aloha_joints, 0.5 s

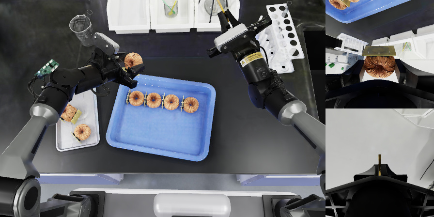R joints 23 93 -56 3 -35 -25, 460 -111 320, 93 35 6, -30 86 -42, 4. L joints -6 86 -58 -65 35 77, 389 142 224, 60 -59 -55, 65 75 -10, 53. Camera 2 4 856, 36 7 -93, 2 -100 -7
[-0.104, 1.505, -1.007, -1.141, 0.615, 1.343, 0.62, 0.395, 1.619, -0.980, 0.046, -0.611, -0.442, 0.04]

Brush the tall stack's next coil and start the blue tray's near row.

[-0.077, 1.549, -1.024, -0.867, 0.783, 1.600, 0.15, 0.312, 1.553, -0.861, 0.221, -0.691, -0.205, 0.00]
